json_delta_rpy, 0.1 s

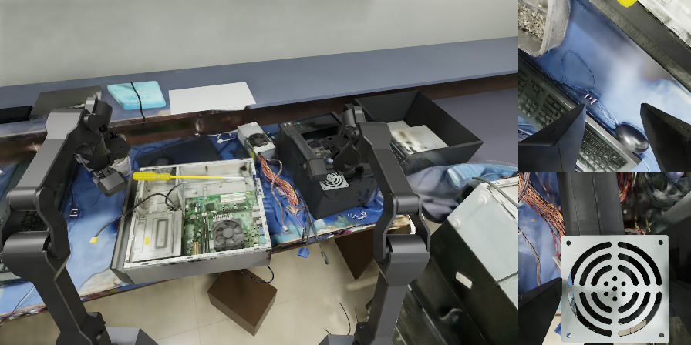R 449 -266 182, 32 12 -94, 25 -97 -4, 78. L 396 393 206, 21 31 -93, -62 -69 -37, 43. Camera -102 -41 786, 68 -1 -74, 2 -100 3

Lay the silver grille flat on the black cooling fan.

{"right": {"position": {"x": -2.5, "y": 6.3, "z": 6.3}, "grip": 0.75}}
